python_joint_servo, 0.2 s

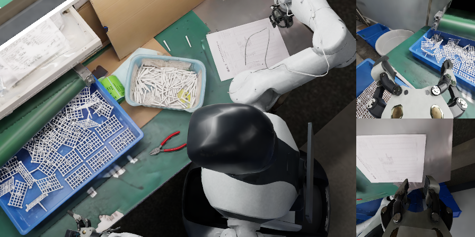R joints -31 72 -8 -106 34 1 61, -114 -616 118, -1 -1 -100, -92 -40 1, 41. L joints 70 -84 -94 -118 76 -5 -53, 562 250 203, 96 -13 -24, -13 -99 3, 120. Camera 183 245 1694, 3 -27 -96, -99 -11 0
right.servo_j([-0.540, 1.255, -0.134, -1.850, 0.592, 0.018, 1.073])
right.gripper.move(0.041)
left.servo_j([1.230, -1.470, -1.637, -2.053, 1.326, -0.091, -0.926])
left.gripper.move(0.120)

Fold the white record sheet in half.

right.servo_j([-0.535, 1.251, -0.145, -1.829, 0.596, 0.007, 1.082])
right.gripper.move(0.040)
